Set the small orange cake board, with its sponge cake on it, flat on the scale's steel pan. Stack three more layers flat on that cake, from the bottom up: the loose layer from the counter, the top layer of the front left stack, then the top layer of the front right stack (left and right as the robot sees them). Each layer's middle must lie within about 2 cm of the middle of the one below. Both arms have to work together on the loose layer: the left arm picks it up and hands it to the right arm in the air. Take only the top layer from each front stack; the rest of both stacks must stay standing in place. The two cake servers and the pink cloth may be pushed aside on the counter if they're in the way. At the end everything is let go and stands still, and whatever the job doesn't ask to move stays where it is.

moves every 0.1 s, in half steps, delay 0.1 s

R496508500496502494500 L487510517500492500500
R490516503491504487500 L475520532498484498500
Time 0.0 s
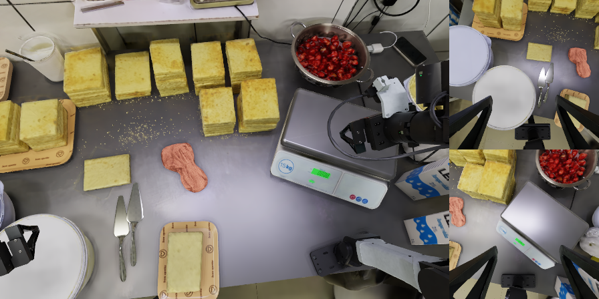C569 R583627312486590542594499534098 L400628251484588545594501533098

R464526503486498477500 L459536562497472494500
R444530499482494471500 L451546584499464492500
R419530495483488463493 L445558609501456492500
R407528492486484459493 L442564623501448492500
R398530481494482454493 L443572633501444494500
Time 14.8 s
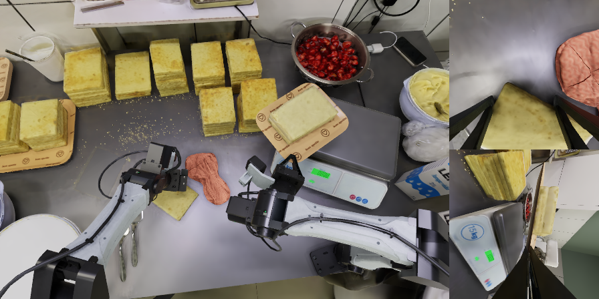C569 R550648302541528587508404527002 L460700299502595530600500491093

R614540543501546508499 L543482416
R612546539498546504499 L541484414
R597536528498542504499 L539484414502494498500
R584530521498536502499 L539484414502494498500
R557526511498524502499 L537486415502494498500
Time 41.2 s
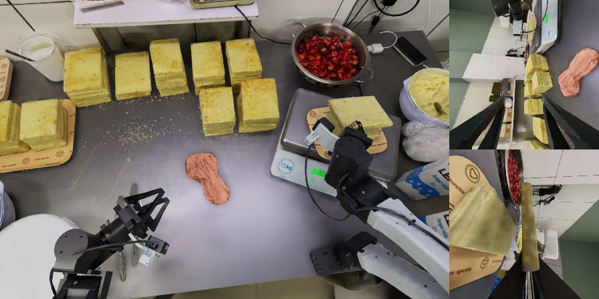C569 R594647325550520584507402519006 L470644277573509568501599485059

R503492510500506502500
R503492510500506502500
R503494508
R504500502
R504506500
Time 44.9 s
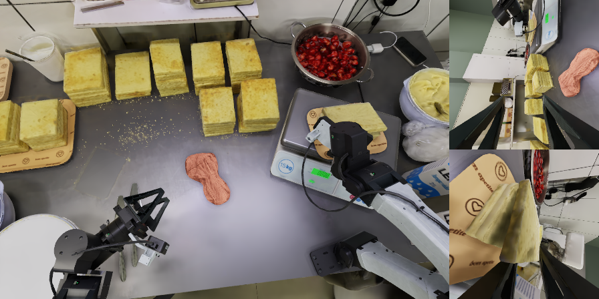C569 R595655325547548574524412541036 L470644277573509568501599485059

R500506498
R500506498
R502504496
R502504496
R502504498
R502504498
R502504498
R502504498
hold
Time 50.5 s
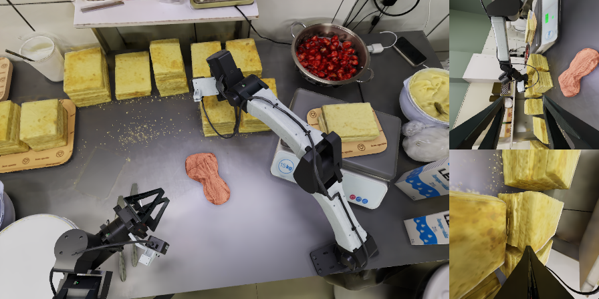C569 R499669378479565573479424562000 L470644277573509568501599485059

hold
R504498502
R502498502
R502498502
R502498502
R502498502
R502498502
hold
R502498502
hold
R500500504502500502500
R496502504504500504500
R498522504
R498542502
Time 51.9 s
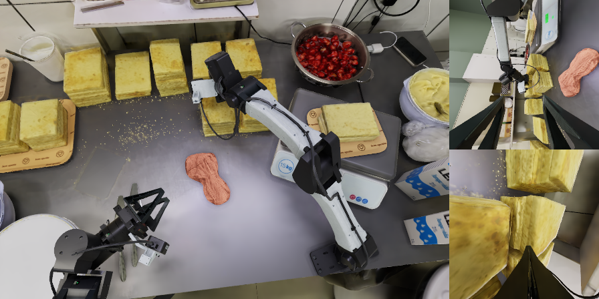C569 R498671378478566572478425562000 L470644277573509568501599485059

R500540498502500502500
R496516502504500504500
R498502500
R502504496
R502504496
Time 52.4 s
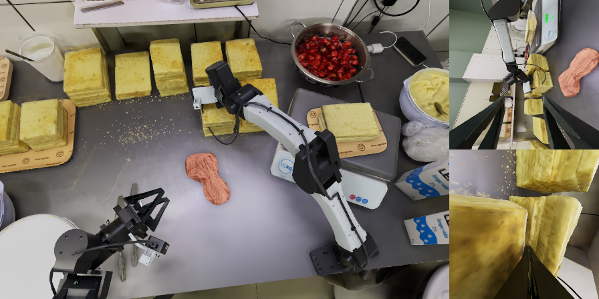C569 R498679378479566572478425562000 L470644277573509568501599485059

R505502494
R505500492
R507498491
R507496487
R507492483500502500500
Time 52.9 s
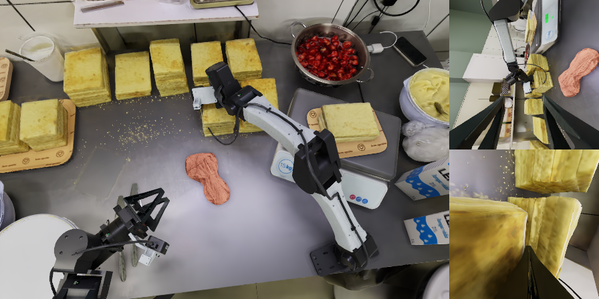C569 R498680378478565573479424561000 L470644277573509568501599485059

R508490473
R509490463
R510492455
R508494451498504498500
R506494449
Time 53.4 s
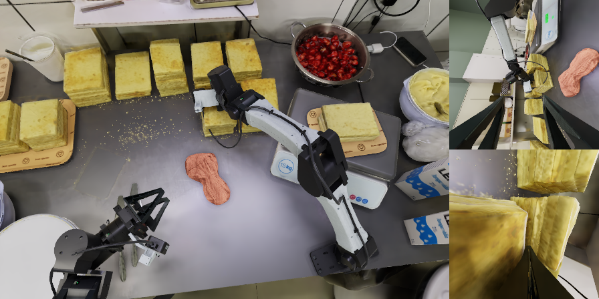C569 R499679375477564574479423560000 L470644277573509568501599485059

R506496449496506498500
R504498448496504500500
R504498448496504500500
R504500450494502499500
R504504453492502497500
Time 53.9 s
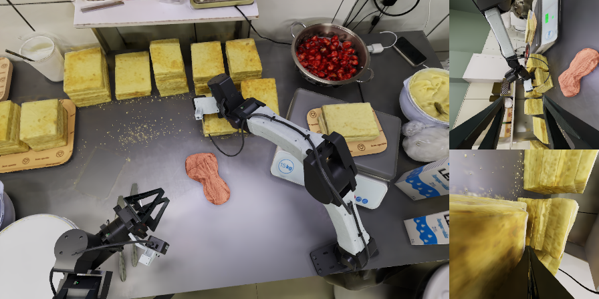C569 R500679369478563574479423560000 L470644277573509568501599485059

R509490465492504497500
R514478473490506495500
R513464485489506493500
R512450497489504493500
R508420495500502500500
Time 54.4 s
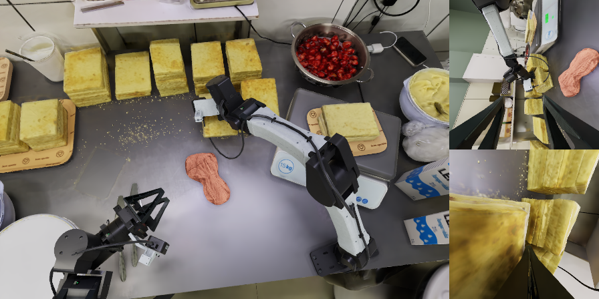C569 R500677366480566572478425562000 L470644277573509568501599485059

R505406494510500505500
R506418473519498508500
R505404461529496516500
R501394442538494521500
R495386436544492526500
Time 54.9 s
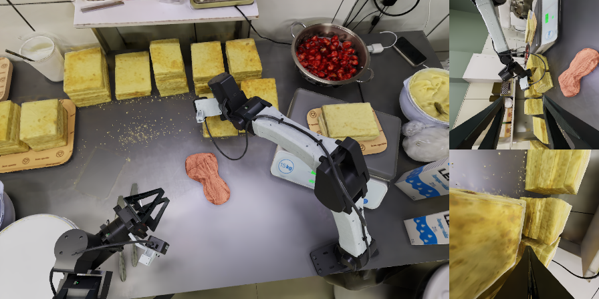C569 R502671361478565573476424561000 L470644277573509568501599485059

R498388428549492528514
R502392424549494528506
R507396417551494530506
R510398411553494532500
R516404402553494534511
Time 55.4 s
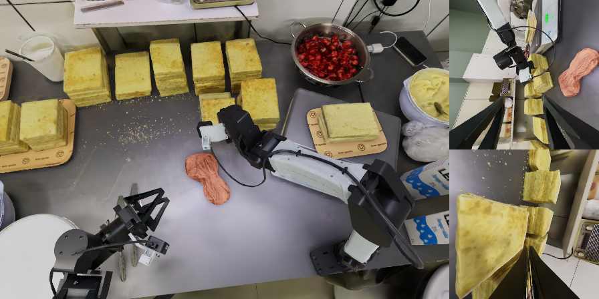C569 R504666342467550580477413544006 L470644277573509568501599485059

R515406396553494536509
R512420405549492536517
R509432415545492536513
R507472443535494529522
R505506465526498522516
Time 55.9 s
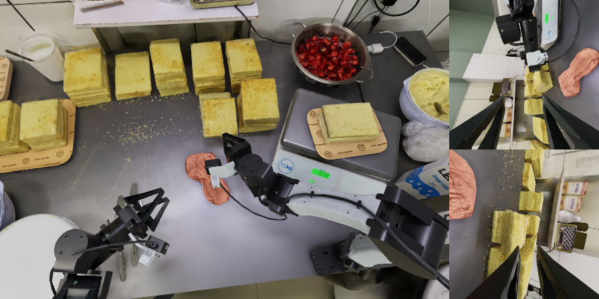C569 R506666320453530583481405524031 L470644277573509568501599485059

R503514488520502520521
R502526498515504517513
R502510502511504513512
R502490504511506513506
R500474504509506513500
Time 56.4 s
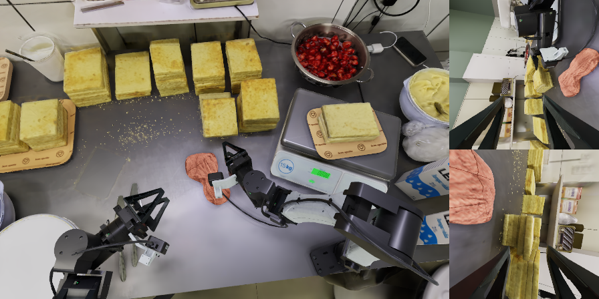C569 R506675317451524584484403518059 L470644277573509568501599485059

R502478502509506511500
R504484502507504507500
R504486500505504508500
R504486500505504508500
R504488500504504506500
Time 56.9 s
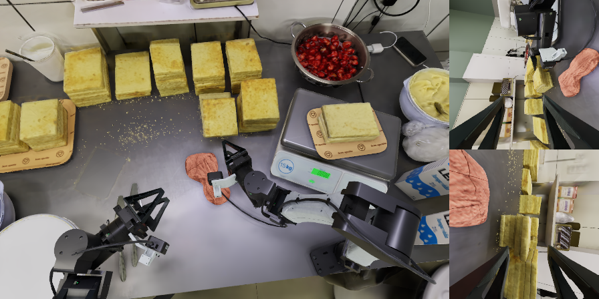C569 R506674317450521584487402516061 L470644277573509568501599485059

R504490500504504506500
R504494500
hold
hold
hold
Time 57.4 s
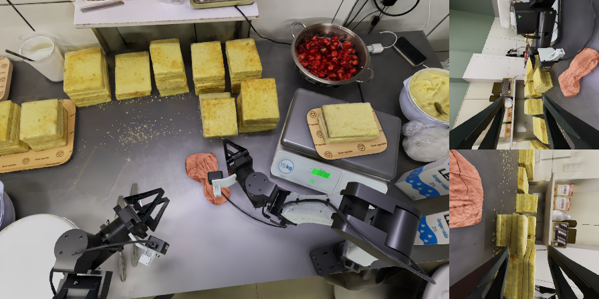C569 R506672317451517586490401514061 L470644277573509568501599485059

hold
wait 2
R489500511500498502494
R480498522502498504494
R471508535500498504483
R464504545503496506486
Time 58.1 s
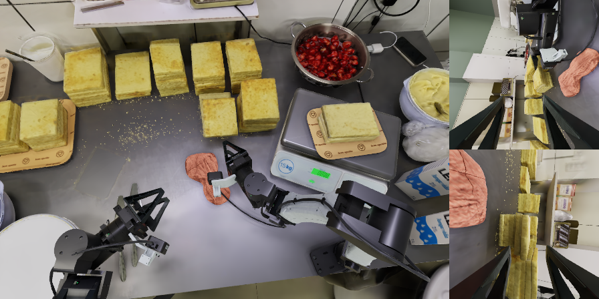C569 R506675318452519586488402515052 L470644277573509568501599485059

R466498553503496508486
R470496553503496508493
R474490546503494506500
R475486542503494506500
R481484540502494504500
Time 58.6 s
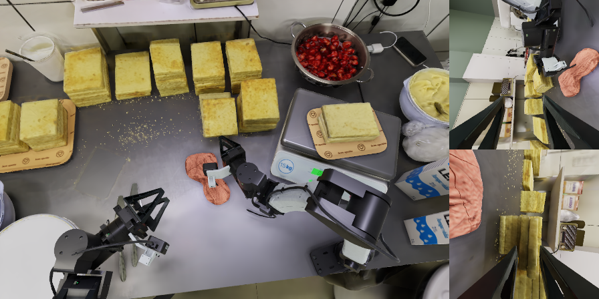C569 R503679326454519587488402516036 L470644277573509568501599485059

R483488540500494502500
R485492537500494502500
R485494535498492500500
R485496533498492500500
R485494533500494500500
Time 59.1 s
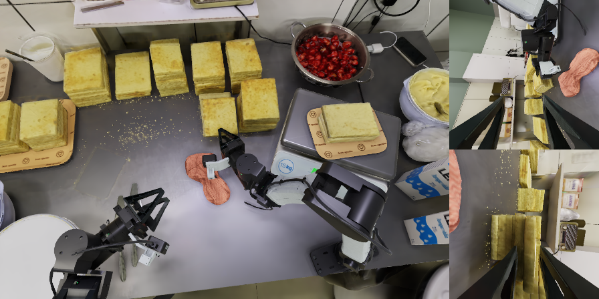C569 R502679332453518587490402515036 L470644277573509568501599485059

R487492535
R491490537500498500500
R495492531
R494494525
R493498517
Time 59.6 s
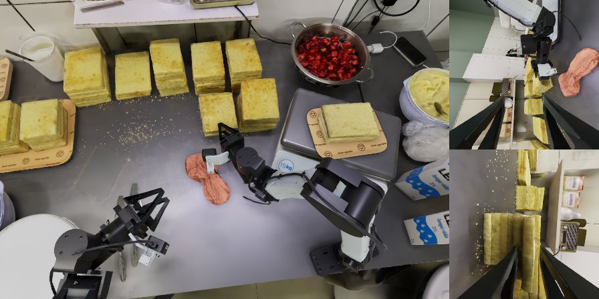C569 R502678336454517587490401514036 L470644277573509568501599485059

R491496513
R489494513
R489494513
R489494513
R493494511
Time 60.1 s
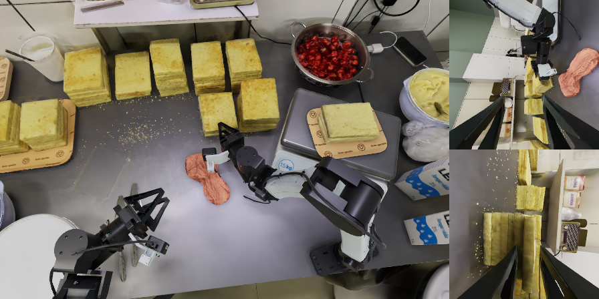C569 R502679337454517587490402514036 L470644277573509568501599485059

R497496506
hold
hold
hold
hold
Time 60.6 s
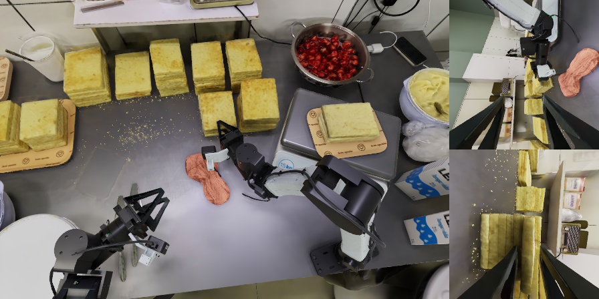C569 R501678338452518586490402515036 L470644277573509568501599485059

hold
R500490498500502502495
R500484498502502502495
R502482498502502502490
R502480498502502504490
R505478490502502504490
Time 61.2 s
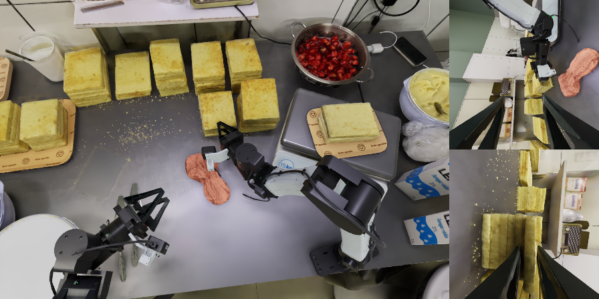C569 R501679338452519586489402515026 L470644277573509568501599485059

R508474481504504504490
R508478471502504504490
R509482465502502502492
R507484463502502502493
R505488467500500502493
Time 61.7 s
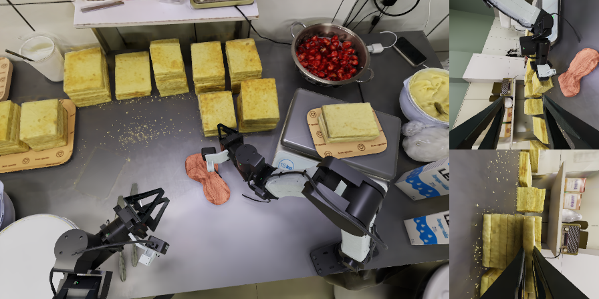C569 R501678336452519586489402515013 L470644277573509568501599485059

R506488475500502502494
R506488479500502502494
R506488479500502502505
R506488479
R508488481
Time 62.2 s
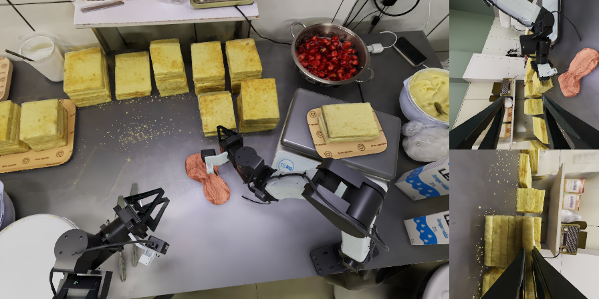C569 R501678335452518586489402515012 L470644277573509568501599485059

R507490485
R505492494
R504492500
R504494502
R504494502
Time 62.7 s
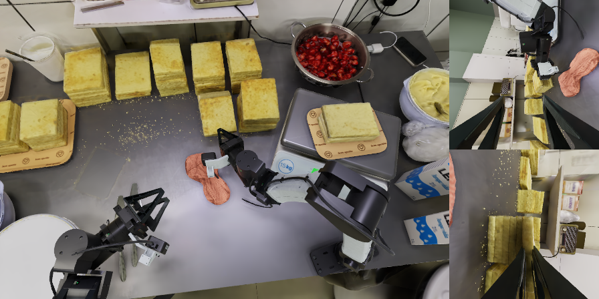C569 R501678332452519586488402515012 L470644277573509568501599485059

R502494504
R502494504
R502494504
R500494504
R500496502
R500496502
R500496502
R500496502
R500496502
R500496502
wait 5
R498498500500498500520
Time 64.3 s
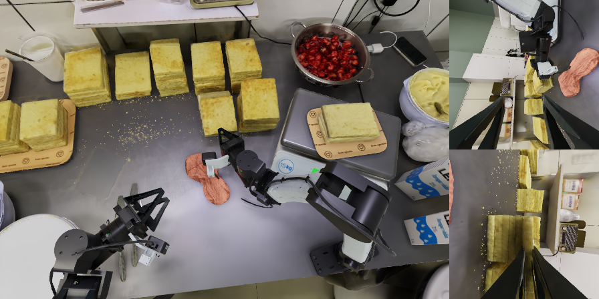C569 R502677333453519586489402515013 L470644277573509568501599485059

R498498500500498500520
R496498500500498500512
R494500501
R494500501500492502500
R494498503502488502500
R505502508502490502500
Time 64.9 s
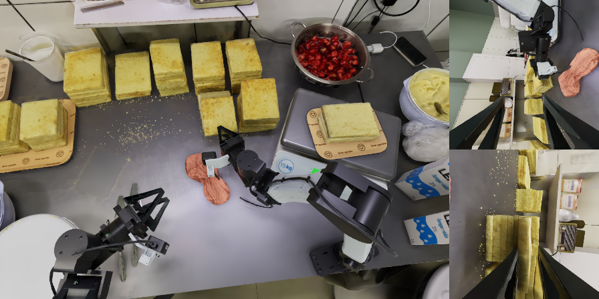C569 R502676333452518586490402515031 L470644277573509568501599485059

R513506513502492500500
R515510509500494498500
R512514501500494496500
R504514496500494496500
R499510494500494496500
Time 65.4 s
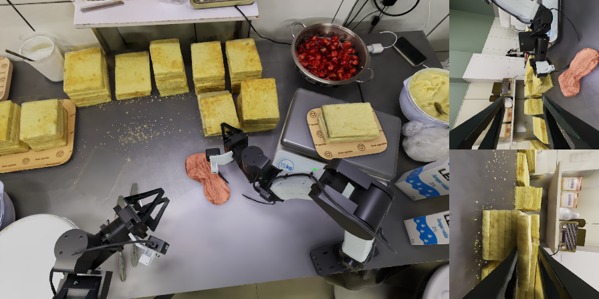C569 R504676335452517586491402515031 L470644277573509568501599485059

R500508496500494496495
R499508494500494496495
R499508494500494496490
R500508496500494496490
R500506496502494496490
